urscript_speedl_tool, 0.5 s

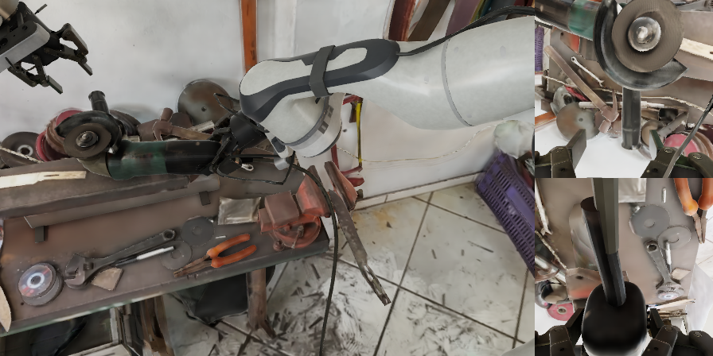R -130 715 572, -71 70 -2, 3 0 -100, 70. L -395 593 680, 33 94 11, -86 35 -37, 69. Camera 926, 0 81 59, 100 0 0

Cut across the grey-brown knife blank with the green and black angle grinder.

speedl(in_tool([-0.020, 0.005, 0.011, 0.00, -0.04, 0.00]), a=5) # right
rq_move(164) # right
speedl(in_tool([0.005, 0.027, 0.125, 0.00, 0.18, 0.02]), a=5) # left
rq_move(54) # left
